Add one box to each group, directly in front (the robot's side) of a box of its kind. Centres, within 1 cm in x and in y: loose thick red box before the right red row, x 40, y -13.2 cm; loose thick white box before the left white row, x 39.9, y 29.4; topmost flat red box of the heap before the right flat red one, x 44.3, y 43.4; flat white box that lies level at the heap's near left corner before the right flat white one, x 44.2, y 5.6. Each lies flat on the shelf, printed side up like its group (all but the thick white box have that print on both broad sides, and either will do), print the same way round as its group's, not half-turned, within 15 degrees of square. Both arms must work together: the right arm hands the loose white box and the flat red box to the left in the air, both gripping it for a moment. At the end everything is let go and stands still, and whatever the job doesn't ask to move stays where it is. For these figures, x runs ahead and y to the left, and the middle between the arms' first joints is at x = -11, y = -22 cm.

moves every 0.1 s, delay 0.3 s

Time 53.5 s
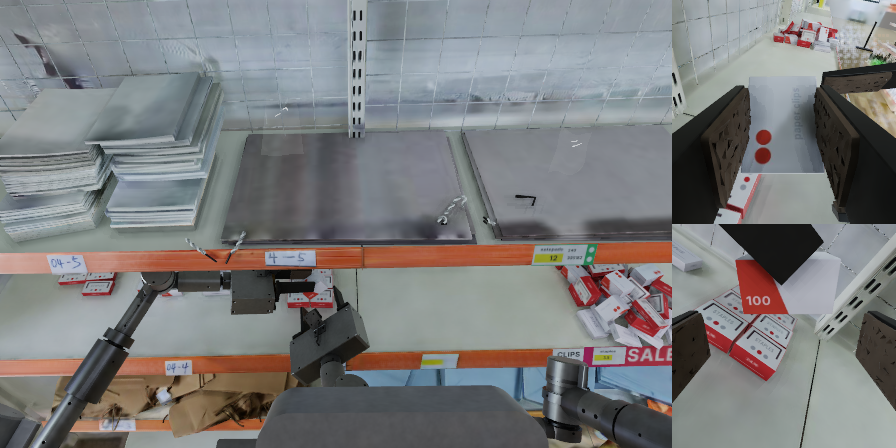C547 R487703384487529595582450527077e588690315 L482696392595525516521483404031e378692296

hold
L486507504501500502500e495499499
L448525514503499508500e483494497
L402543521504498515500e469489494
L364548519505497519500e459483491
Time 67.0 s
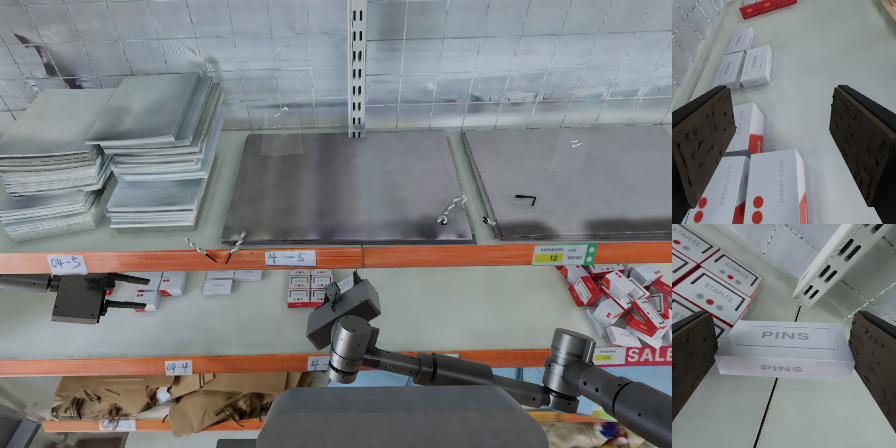C547 R499710399501547588583450526068e589684326 L387709395585550517503527404049e349677296

hold
L512501504499499498500e504502503
L543504514495499494500e513507512
L582505524489499489500e525511524
L617503528485500485500e536513533
L640497524482501484500e544513537
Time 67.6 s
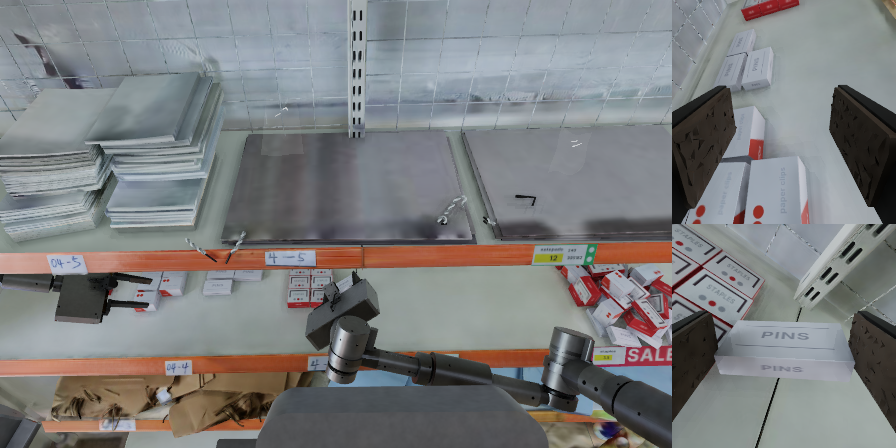C547 R499710400501547589583450526068e588683326 L394711397586548517506523403049e353678299

L650491514479502485500e549510538
L647486502480503487500e550506536
L631483492482504490500e547503531
L601485486485504493500e539501523
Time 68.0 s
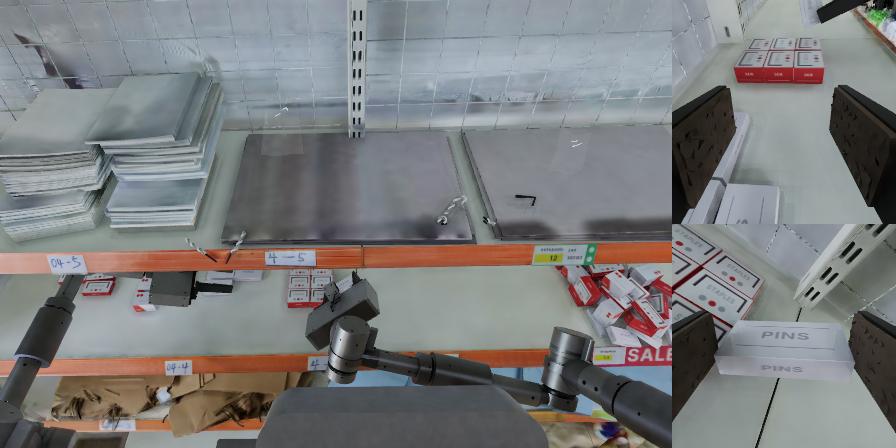C547 R499710400501547589583450526068e588683326 L450710407595530506509494401049e369683311

L561491488491503496500e524500513
L523495495497501499500e509499505
L504499499
hold
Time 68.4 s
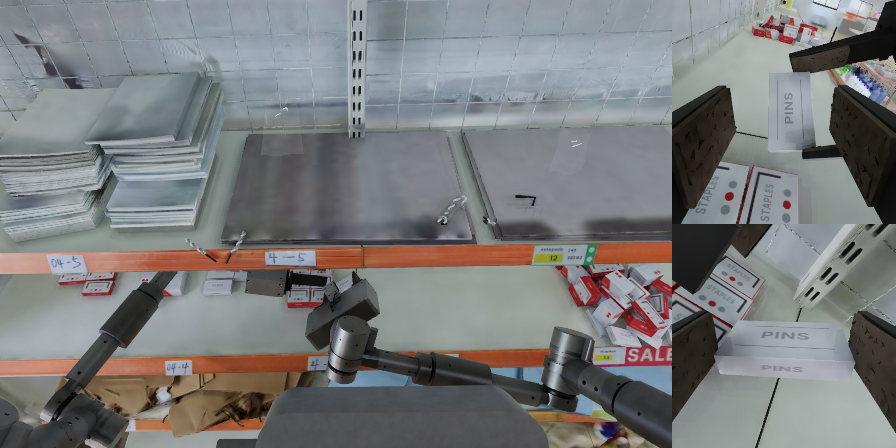C547 R499710400501547589583450526068e588683326 L492705403598520496502473404049e384684321

hold
hold
L506502500
L511503500500500499500
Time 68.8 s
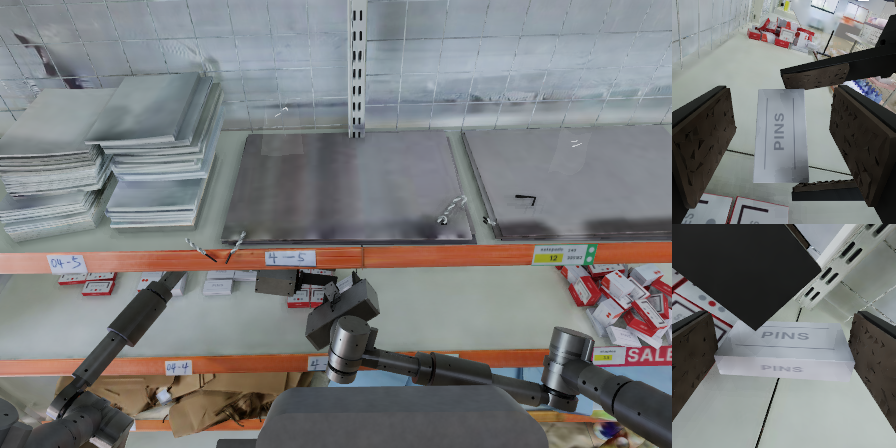C547 R499710400501547589583450526068e588683326 L495704402598519496502471404049e386684322

L508503500
Re499507489 L508503500
Re499509486 L510504500
L511505499
L510506498
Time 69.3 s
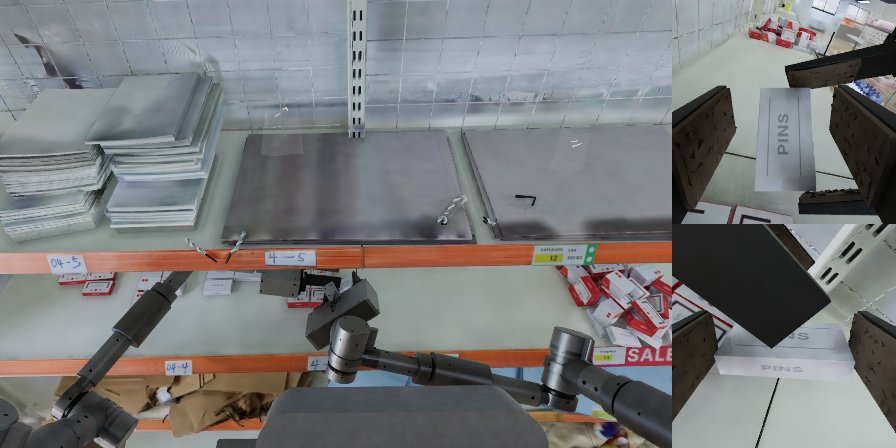C547 R499709400502546589583450525068e588684325 L498706403598519496502470404049e388685322

L509505498
L508505498
Re499507488 L505503499
Re499507488 L503502499
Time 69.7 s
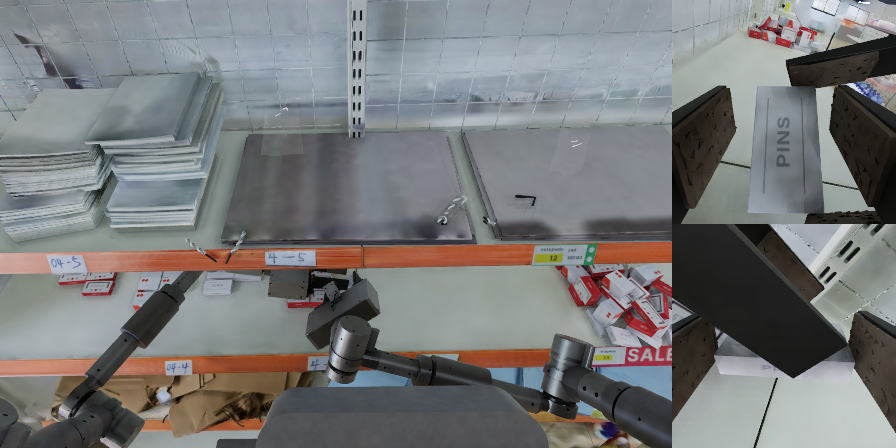C547 R499710400501546589583450525068e588685323 L502708402598519496502470405049e390685322

L501500500500500499479
L500500500500500499479
L500500500500500500493
L500500500500500500493
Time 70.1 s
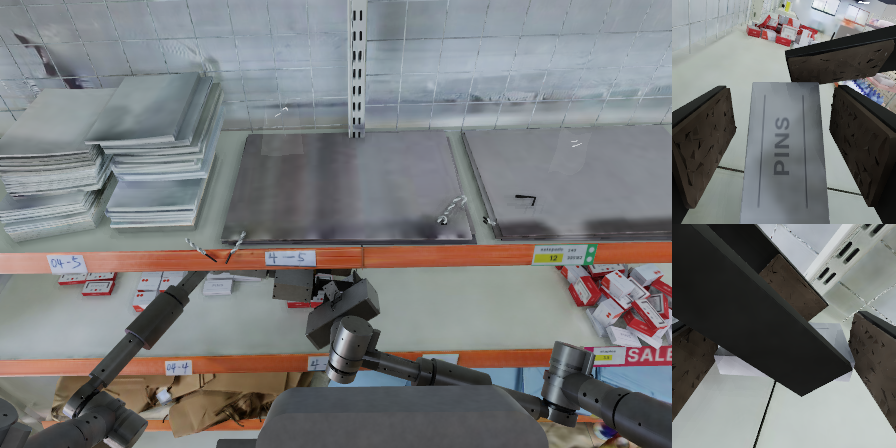C547 R499710400501546589583450525068e587686321 L504709401598518496502470404036e392685322

L500500500500500500493
hold
hold
hold
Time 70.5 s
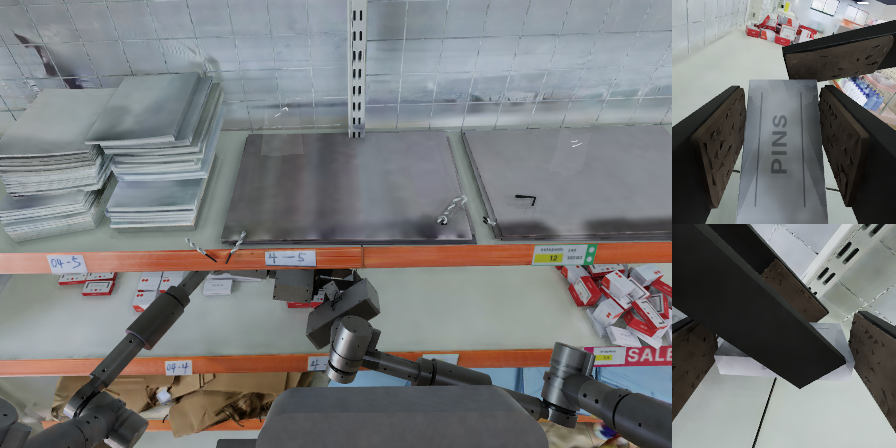C547 R499710400502546589583450525068e587686321 L504709401598518496502471404035e392685322

hold
R500500500500500500514
R500500500500500500511
hold
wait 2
